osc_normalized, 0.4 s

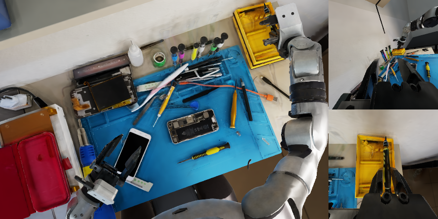R 360 -378 54, 60 -12 -79, -4 -99 12, 17. L 201 49 163, 55 -82 15, -75 -56 -35, 41. Camera 131 -5 867, 16 -6 -99, -32 -95 0

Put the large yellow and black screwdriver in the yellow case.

[-0.001, -0.004, -0.073, 0.002, -0.003, -0.001, 0.96, 0.000, 0.000, 0.000, 0.000, 0.000, 0.000, 0.02]
